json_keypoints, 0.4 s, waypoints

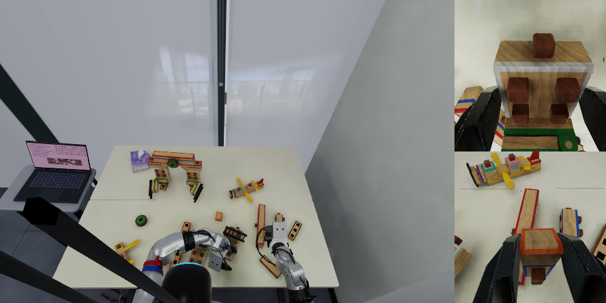R 301 -279 150, 86 0 -51, 0 -100 -1, 31. L 262 -102 66, 19 -24 -95, 47 87 -13, 63. Camera -62 -68 1000, 68 -4 -73, -3 -100 2
{"right": {"points": [197.4, -279.0, 211.1, 300.9, -253.4, 150.4, 300.8, -304.4, 150.1]}, "left": {"points": [238.5, -72.6, 179.6, 281.5, -65.4, 60.3, 242.2, -138.3, 70.9]}}

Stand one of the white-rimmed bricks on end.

{"right": {"points": [197.8, -277.9, 211.5, 301.1, -266.6, 150.7, 301.1, -286.6, 150.4]}, "left": {"points": [279.7, -52.0, 197.1, 313.4, -89.4, 86.1, 305.3, -126.7, 104.3]}}
